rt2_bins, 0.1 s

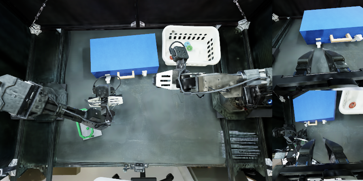R 48 -78 224, 31 46 -83, 11 -88 -45, 28. L 61 155 68, 85 8 -52, 8 -100 -3, 30. Camera -136 -5 860, 22 2 -98, -1 -100 -2

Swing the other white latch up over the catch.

0 128 128 128 128 128 128 135 128 128 128 128 128 128 129
